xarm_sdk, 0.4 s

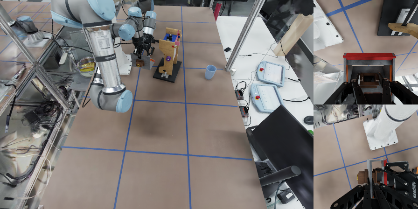R 242 -208 266, 0 4 -100, 27 96 4, 7. L 258 -170 216, -17 -68 -72, 97 -25 1, 60. Camera 414 -1141 1008, -3 58 -82, 100 6 0
right.set_servo_cartesian([241.9, -208.1, 265.6, 177.9, -0.3, 164.3])
right.set_gripper_position(72)
left.set_servo_cartesian([257.8, -169.8, 215.5, 179.0, 44.2, 74.8])
left.set_gripper_position(587)

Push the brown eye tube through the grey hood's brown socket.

right.set_servo_cartesian([241.2, -207.1, 266.3, 177.6, -0.5, 164.4])
right.set_gripper_position(0)
left.set_servo_cartesian([255.9, -177.2, 215.9, 178.9, 44.2, 74.8])
left.set_gripper_position(196)
